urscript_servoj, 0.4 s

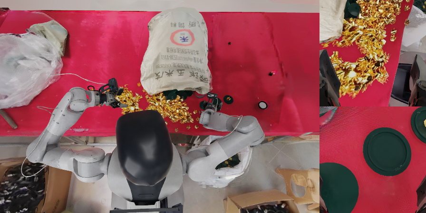R joints -141 36 89 -113 54 40 -37, 460 -478 31, 74 -41 -53, -34 -91 22, 121. L joints 61 -22 -76 -124 -14 -26 -57, 355 129 321, 24 -85 -48, -94 -32 11, 94. Camera -46 -49 1168, 38 -2 -92, -1 -100 2
servoj([-2.4597, 0.6278, 1.5448, -1.9678, 0.9398, 0.6905, -0.6433]) # right
rq_move(10) # right
servoj([1.0675, -0.3788, -1.3343, -2.1584, -0.2409, -0.4600, -0.9948]) # left
rq_move(65) # left

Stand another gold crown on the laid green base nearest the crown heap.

servoj([-2.1143, 0.7748, 1.2993, -2.1562, 0.7986, 0.4703, -0.3811]) # right
rq_move(87) # right
rq_move(64) # left
